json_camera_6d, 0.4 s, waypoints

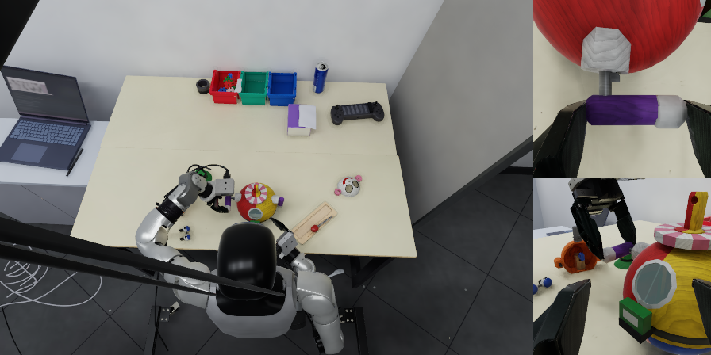R -5 155 964, -70 -66 27, 72 -63 31, 64. L -131 82 1032, 52 40 76, 2 88 -48, 59. Camera 1058, -2 -47 -88
{"right": {"position": [-0.005, 0.155, 0.964], "rotation": [0.036, -0.410, -0.912, 0.716, -0.626, 0.310], "gripper": 0.064}, "left": {"position": [-0.131, 0.082, 1.032], "rotation": [0.856, -0.261, -0.447, 0.019, 0.878, -0.478], "gripper": 0.059}}

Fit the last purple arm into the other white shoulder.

{"right": {"position": [-0.005, 0.155, 0.964], "rotation": [0.036, -0.408, -0.912, 0.716, -0.626, 0.308], "gripper": 0.064}, "left": {"position": [-0.124, 0.085, 1.031], "rotation": [0.849, -0.258, -0.462, 0.000, 0.873, -0.487], "gripper": 0.018}}
